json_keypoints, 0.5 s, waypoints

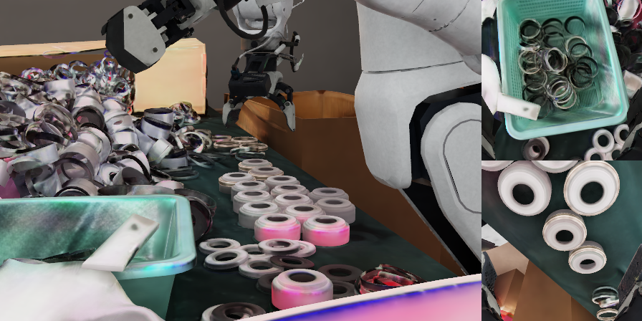R 210 -122 111, 3 5 -100, 86 -50 0, 120. L 461 357 282, 80 -20 -57, -23 -97 2, 120. Camera 472 1114 317, -18 -96 -20, -98 18 0
{"right": {"points": [207.0, -127.8, 231.1, 149.7, -86.4, 111.6, 270.6, -156.8, 111.0]}, "left": {"points": [365.6, 379.9, 351.0, 445.2, 288.2, 283.4, 476.8, 424.8, 280.8]}}

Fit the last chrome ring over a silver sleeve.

{"right": {"points": [211.8, -123.4, 240.7, 155.9, -81.6, 120.6, 277.5, -151.3, 121.5]}}
